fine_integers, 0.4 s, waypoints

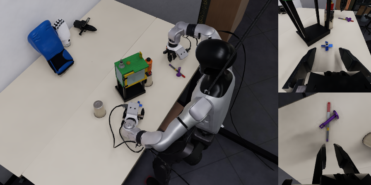R 278 -226 61, -8 3 -100, 31 95 1, 24. L 291 128 39, 29 -87 -40, -95 -32 -1, 62. Camera -96 729 1237, 29 -48 -83, -85 -52 0
27823,-22605,6063,-4755,-30202,-326,2426,29055,12838,3851,17806,-12860,11765,6172

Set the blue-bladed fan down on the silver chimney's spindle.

27572,-22561,1329,-4858,-30173,-265,2375,30096,9017,1085,17864,-12912,11716,6244
